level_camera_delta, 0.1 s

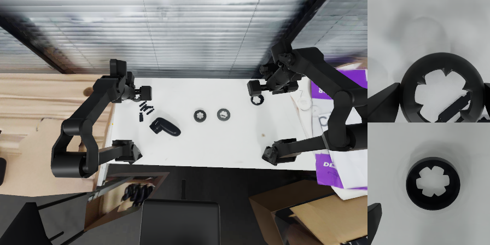R 334 654 290, 0 100 -1, 99 0 11, 85. L -250 677 302, 1 95 31, 100 -1 -1, 57. Camera 723, -3 97 24, 100 3 0

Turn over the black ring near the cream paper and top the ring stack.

R500500500500500500501 L546487495501519500490
